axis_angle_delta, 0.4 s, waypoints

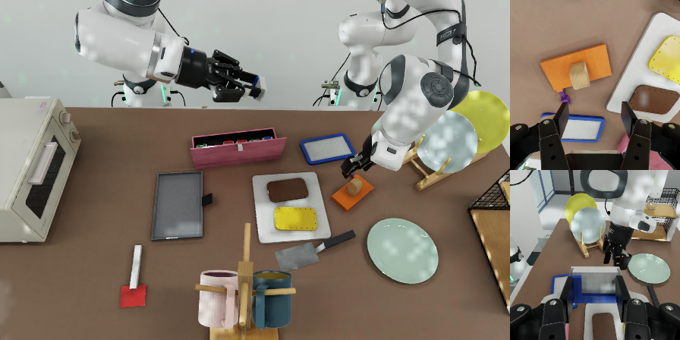R 466 -8 392, -8 92 -38, 100 9 0, 41. L 495 274 124, -16 -18 -97, 42 -90 10, 65. Camera 1059 -28 894, -59 3 -81, 2 100 3

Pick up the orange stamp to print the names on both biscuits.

right position: 0.0 0.0 0.0; rotation: 0.82 -0.45 0.35 0.1; gripper: 0.2
left position: 0.0 2.0 -2.0; rotation: 0.56 -0.38 0.73 20.2; gripper: 6.6
